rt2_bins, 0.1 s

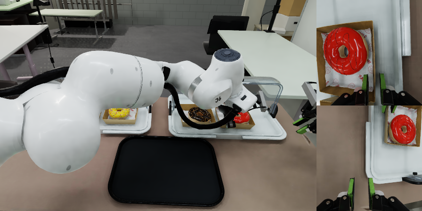R 428 -475 119, 27 38 -89, 96 -1 29, 23. L 531 -280 42, 28 -28 -92, -96 1 -29, 23. Camera -83 -5 546, 82 1 -57, 2 -100 1

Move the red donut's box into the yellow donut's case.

0 128 128 128 128 128 128 185 125 129 139 128 128 128 183
